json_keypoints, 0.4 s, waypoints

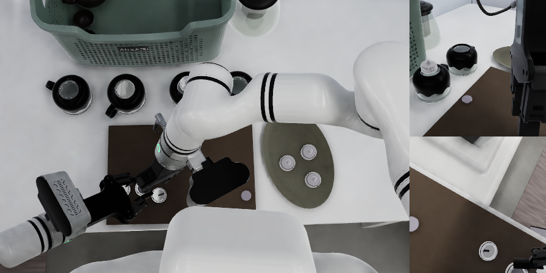R 216 103 111, -17 29 -94, -46 82 33, 29. L 211 134 77, 41 -71 -58, -87 -50 0, 24. Camera 71 21 1014, 24 -1 -97, -4 -100 0
{"right": {"points": [236.2, 68.7, 224.2, 227.5, 83.2, 103.0, 205.1, 123.1, 119.1]}, "left": {"points": [162.1, 218.3, 146.9, 192.5, 122.7, 77.4, 230.2, 144.6, 77.5]}}

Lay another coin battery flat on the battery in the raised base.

{"right": {"points": [241.4, 29.0, 266.5, 240.7, 29.8, 144.1, 217.6, 70.9, 154.0]}, "left": {"points": [206.4, 221.0, 151.8, 252.0, 134.6, 79.6, 280.9, 157.8, 79.7]}}
